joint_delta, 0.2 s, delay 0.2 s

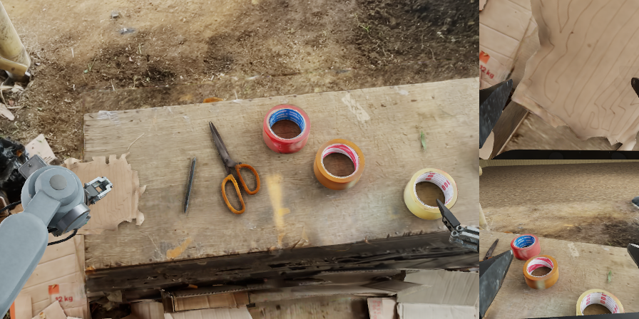R joints -101 62 71 135 41 -34 -23, 417 -322 275, 92 26 -28, 27 -96 -1, 101. L joints -6 -33 57 -83 -148 19 -59, 566 349 21, 27 3 -96, 57 -81 14, 101. Camera 112 93 1192, 41 -6 -91, -14 -99 0

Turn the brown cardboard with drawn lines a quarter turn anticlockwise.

L506507501494502493505500
